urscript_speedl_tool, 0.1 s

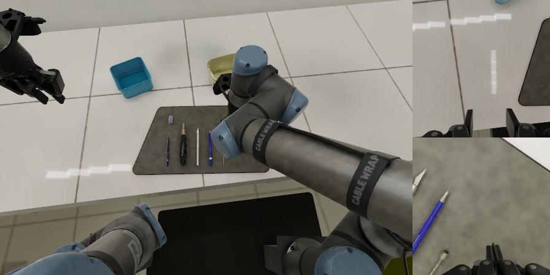R 99 662 363, 1 100 1, 83 -2 56, 5. L -397 440 319, 0 100 0, 100 0 1, 40. Camera 748, -1 90 43, 100 1 0

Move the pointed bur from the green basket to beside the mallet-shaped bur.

speedl(in_tool([-0.156, -0.033, 0.097, 0.03, -0.01, 1.34]), a=5) # right
rq_move(255) # right
speedl(in_tool([0.000, 0.000, 0.000, 0.00, 0.00, 0.00]), a=5) # left
rq_move(138) # left
